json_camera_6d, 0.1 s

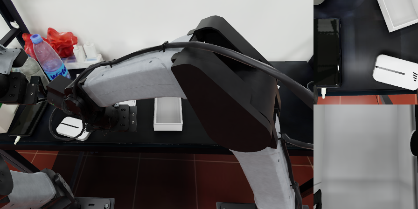R -114 51 574, 8 22 97, 100 -1 -8, 86. L -338 -21 511, 7 20 98, 100 0 -7, 97. Camera 519, -4 -65 -76
{"right": {"position": [-0.114, 0.051, 0.574], "rotation": [0.003, -0.975, 0.222, 0.997, -0.014, -0.076], "gripper": 0.086}, "left": {"position": [-0.338, -0.021, 0.511], "rotation": [0.011, -0.980, 0.199, 0.997, -0.003, -0.072], "gripper": 0.097}}

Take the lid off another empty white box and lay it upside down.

{"right": {"position": [-0.113, 0.070, 0.596], "rotation": [0.006, -0.976, 0.217, 0.997, -0.010, -0.071], "gripper": 0.080}, "left": {"position": [-0.338, -0.021, 0.511], "rotation": [0.011, -0.980, 0.198, 0.997, -0.004, -0.072], "gripper": 0.098}}
